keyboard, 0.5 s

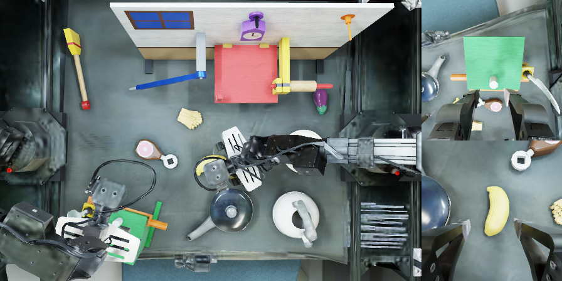R 48 805 -45, -46 87 -18, -39 -1 92, 58. L -193 660 -175, 1 100 -2, -96 1 28, 39. Camera 868, 2 100 2, 100 -2 0

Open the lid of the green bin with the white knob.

R> a14 f23 w2 x1 L> d1 f17 s1
